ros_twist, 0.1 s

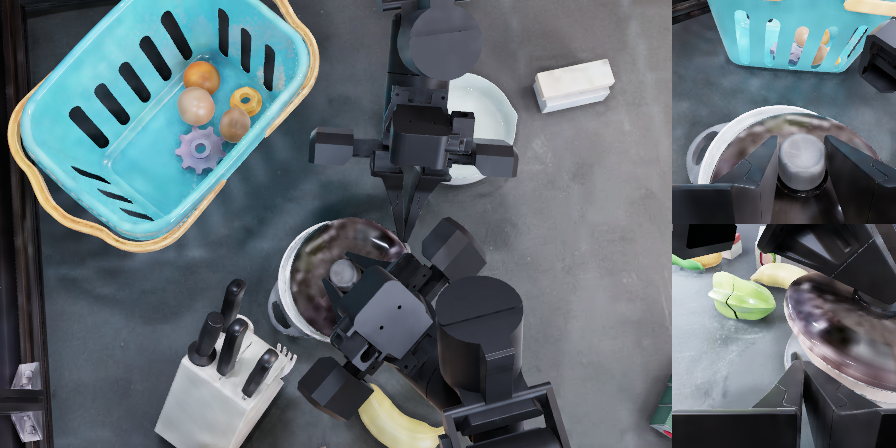R 44 -118 60, 22 86 -45, 97 -24 1, 0. L 110 -80 91, 46 -71 -53, -78 -61 14, 25. Camera 142 27 764, -5 -22 -97, -98 18 1

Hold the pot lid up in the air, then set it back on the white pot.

right_twist: {linear: {x: 0.000, y: 0.000, z: 0.000}, angular: {x: 0.00, y: 0.00, z: 0.00}}
right_gripper: {position: 0.000}
left_twist: {linear: {x: -0.007, y: 0.004, z: 0.059}, angular: {x: 0.00, y: 0.00, z: 0.00}}
left_gripper: {position: 0.019}
